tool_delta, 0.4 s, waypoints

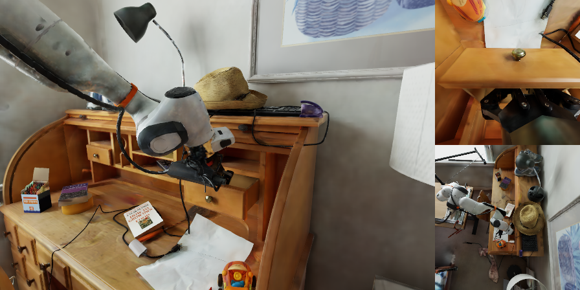R 6 274 643, 26 86 44, -85 0 52, 25. Camera 464, 0 20 98, 100 0 0

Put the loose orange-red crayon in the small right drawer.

R484500451500494500501
